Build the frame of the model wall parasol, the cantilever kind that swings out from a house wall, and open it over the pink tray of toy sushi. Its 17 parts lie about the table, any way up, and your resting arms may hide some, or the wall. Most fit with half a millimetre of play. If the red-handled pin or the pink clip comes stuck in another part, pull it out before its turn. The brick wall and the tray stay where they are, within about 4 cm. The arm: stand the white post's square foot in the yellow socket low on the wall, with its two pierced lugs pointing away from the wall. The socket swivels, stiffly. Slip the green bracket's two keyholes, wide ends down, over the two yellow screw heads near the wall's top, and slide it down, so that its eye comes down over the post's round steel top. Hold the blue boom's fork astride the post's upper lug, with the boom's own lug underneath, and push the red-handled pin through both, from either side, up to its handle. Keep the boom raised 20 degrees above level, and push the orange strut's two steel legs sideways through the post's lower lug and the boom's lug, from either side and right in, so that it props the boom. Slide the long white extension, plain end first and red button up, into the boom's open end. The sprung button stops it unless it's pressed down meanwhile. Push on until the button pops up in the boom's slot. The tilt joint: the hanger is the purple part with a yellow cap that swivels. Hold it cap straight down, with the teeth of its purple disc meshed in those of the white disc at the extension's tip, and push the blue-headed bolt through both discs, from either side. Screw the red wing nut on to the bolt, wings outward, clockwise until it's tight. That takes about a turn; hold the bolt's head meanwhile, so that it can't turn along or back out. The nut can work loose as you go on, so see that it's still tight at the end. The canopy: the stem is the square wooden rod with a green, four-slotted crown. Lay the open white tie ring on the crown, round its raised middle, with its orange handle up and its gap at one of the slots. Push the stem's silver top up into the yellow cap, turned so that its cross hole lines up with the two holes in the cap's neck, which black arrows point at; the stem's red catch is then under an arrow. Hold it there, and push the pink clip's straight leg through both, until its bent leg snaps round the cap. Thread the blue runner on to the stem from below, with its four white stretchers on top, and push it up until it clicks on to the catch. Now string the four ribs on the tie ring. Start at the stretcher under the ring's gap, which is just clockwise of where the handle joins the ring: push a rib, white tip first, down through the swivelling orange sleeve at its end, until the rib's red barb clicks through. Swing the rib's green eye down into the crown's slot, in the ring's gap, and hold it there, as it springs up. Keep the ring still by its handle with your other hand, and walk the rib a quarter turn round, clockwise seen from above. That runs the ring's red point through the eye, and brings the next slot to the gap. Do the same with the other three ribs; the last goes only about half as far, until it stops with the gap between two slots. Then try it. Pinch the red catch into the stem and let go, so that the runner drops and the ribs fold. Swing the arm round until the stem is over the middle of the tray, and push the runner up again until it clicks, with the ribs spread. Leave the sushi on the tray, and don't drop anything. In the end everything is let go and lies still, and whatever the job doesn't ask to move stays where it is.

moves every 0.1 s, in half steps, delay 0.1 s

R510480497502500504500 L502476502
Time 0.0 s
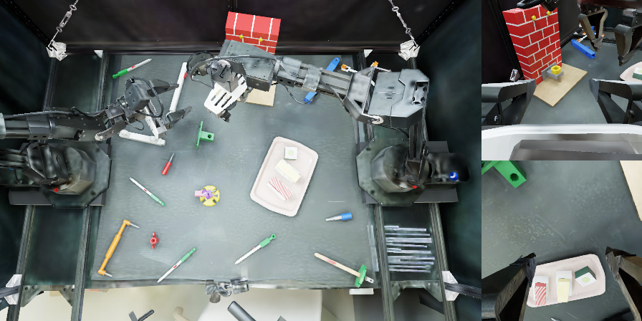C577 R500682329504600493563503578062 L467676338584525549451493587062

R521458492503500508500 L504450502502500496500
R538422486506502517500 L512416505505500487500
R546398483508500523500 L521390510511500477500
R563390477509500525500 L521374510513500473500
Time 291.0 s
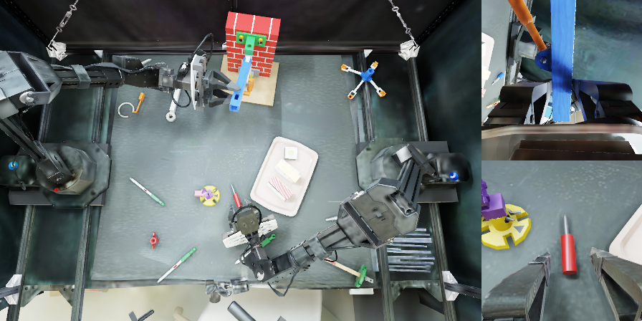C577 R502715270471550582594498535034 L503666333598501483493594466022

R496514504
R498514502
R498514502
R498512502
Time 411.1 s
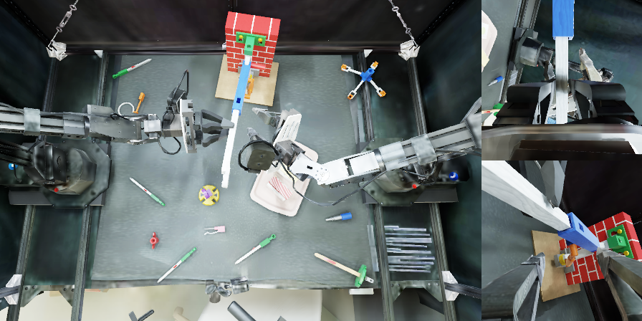C577 R510661315438539568525427564045 L500660309599510510494594466013

L507494507500502496490
L507496511
L508496515
L508496515
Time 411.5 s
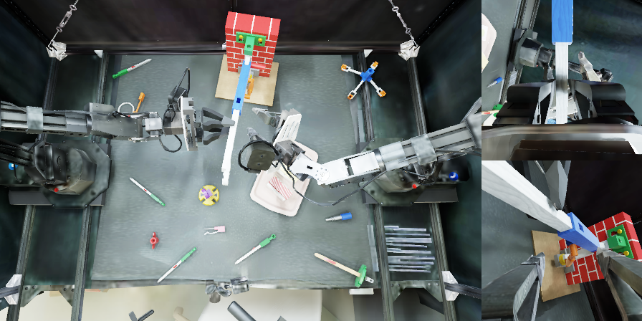C577 R510661315438539568525427564045 L501661310599509510494594466013

L508496515
L508498515
L509496513
L508496515
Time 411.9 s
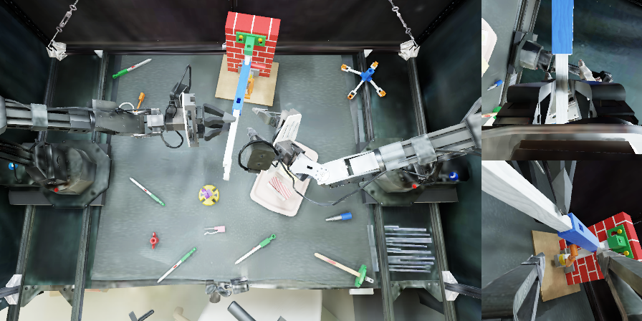C577 R510661315438539568525427564045 L501662313599510510494594466013

L507498513
L508496515
L508496517
L508496519
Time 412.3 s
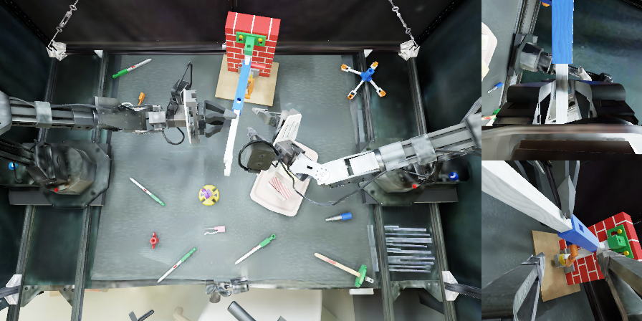C577 R510661315438539568525427564045 L502663316599509510494594466013

L508498517
L508498517
L506498517
L507494509
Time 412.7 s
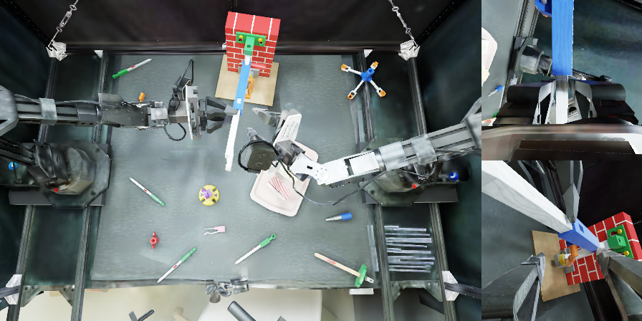C577 R510661315438539568525427564045 L502664318599509510494594466013

L506492505
L506492503
L506492503
L504492502
L504490504
L504492504
L504492502
L504492502
L504492502
L506492503
L504492502
L504492502
L504494502
L504490502
L504492504
L504492502
L504492502
L504492502
L504490502
L504492502
L504492502
L504492502
L504492502
L504492502
L502496504500500498523
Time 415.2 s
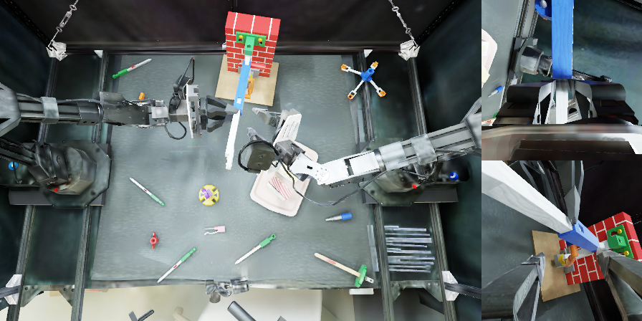C577 R510661315438539568525427564045 L502664319599509509494594466013

L499502506500500502523
L502500504500500500518
L502496500
L502496496
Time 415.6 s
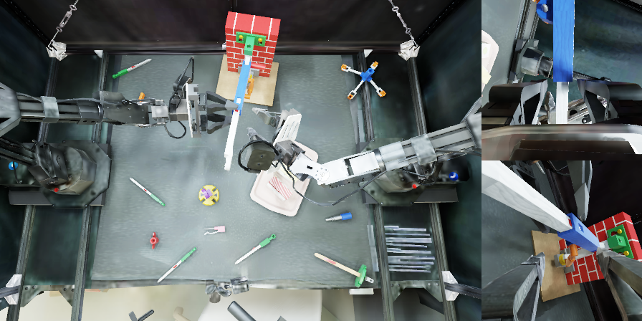C577 R510661315438539568525427564045 L502665320599510510494594466035

L502494498
L502494496
L502496498
L502496496
L502496496
L502496498
L502496496
L502496496
L502494496
L502496498
L502496496
L502496496
L502496496
L502496498
L502496498
L502496498
L502496496
L502496498
L502494498
L502494498
L502496498
L502496496
L500492482
L497488470502502500500
L496488457
L495482453502506500500
